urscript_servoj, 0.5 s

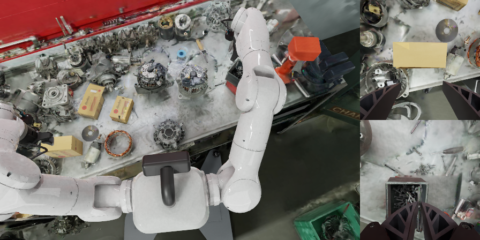R joints 39 -76 -90 -54 90 30 58, 575 -353 242, 19 -13 -97, 75 -62 23, 4. L joints 92 67 -46 -107 -112 42 -41, 236 495 233, 0 0 -100, 3 -100 0, 70. Camera -48 -31 1150, 35 -2 -94, -9 -100 -1
servoj([0.6776, -1.3267, -1.5694, -0.9471, 1.5747, 0.5229, 1.0180]) # right
rq_move(242) # right
servoj([1.6112, 1.1781, -0.8081, -1.8721, -1.9485, 0.7352, -0.7075]) # left
rq_move(31) # left

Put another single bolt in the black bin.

servoj([0.5684, -1.2344, -1.5450, -1.0687, 1.7172, 0.6106, 0.7635]) # right
rq_move(255) # right
rq_move(30) # left
